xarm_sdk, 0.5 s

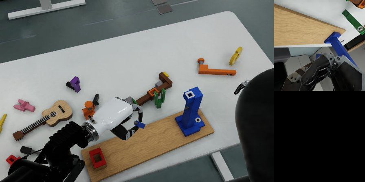R 340 -205 209, 20 95 25, 96 -15 -22, 32, tips -46 122 179, -51 176 197, -52 124 145, -72 130 134, -91 136 124. L 382 59 113, -28 -76 -59, 67 -59 44, 13, tips 52 117 185, 55 168 195, 55 125 144, 76 130 135, 96 133 126. Camera -14 172 858, 56 -15 -82, -26 -97 0
right.set_servo_cartesian([339.5, -204.9, 208.7, -41.9, -70.7, -58.5])
right.set_gripper_position(299)
right.move_thumb(-46.2, 121.9, 178.9)
right.move_index(-51.0, 176.3, 196.6)
right.move_middle(-52.4, 124.5, 144.9)
right.move_ring(-71.6, 130.1, 133.8)
right.move_little(-90.9, 136.1, 123.7)
left.set_servo_cartesian([382.3, 59.4, 112.9, 143.3, 42.2, 22.1])
left.set_gripper_position(122)
left.move_thumb(51.5, 116.5, 185.0)
left.move_index(54.9, 167.8, 195.4)
left.move_middle(55.0, 125.0, 144.0)
left.move_ring(75.9, 129.7, 135.3)
left.move_little(96.2, 133.3, 126.4)

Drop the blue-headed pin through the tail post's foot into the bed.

right.set_servo_cartesian([324.9, -175.3, 209.7, -43.2, -62.5, -54.3])
right.set_gripper_position(347)
right.move_thumb(-46.2, 122.5, 178.7)
right.move_index(-51.1, 175.9, 196.6)
left.set_servo_cartesian([382.3, 64.3, 132.1, 133.8, 44.3, 18.8])
left.set_gripper_position(0)
left.move_index(54.9, 167.6, 195.4)
